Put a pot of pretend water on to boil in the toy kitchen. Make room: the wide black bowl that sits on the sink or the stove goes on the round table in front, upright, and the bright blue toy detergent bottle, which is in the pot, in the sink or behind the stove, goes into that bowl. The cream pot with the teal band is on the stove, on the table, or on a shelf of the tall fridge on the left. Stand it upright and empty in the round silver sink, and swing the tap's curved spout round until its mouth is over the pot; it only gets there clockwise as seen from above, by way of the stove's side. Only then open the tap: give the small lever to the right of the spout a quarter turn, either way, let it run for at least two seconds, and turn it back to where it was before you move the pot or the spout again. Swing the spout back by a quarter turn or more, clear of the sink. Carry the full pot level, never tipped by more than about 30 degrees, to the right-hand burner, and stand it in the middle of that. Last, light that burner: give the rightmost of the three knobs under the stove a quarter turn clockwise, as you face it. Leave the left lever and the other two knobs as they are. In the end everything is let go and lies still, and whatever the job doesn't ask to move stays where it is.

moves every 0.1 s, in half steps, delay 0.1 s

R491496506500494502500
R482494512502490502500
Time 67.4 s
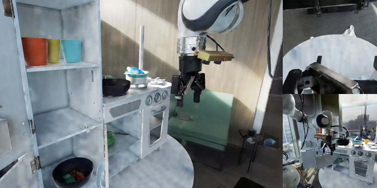C515 R542547388506599491422499438087e612454302

R457484530503476505500
R436476544506466507500
R406466567510450508500
R386462581510438510500
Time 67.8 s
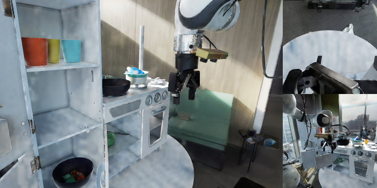C515 R535544392503600495432499427087e610453306

R369456597514426507493
R361454607516420507493
R357454614517414505469
R355452617519412504475
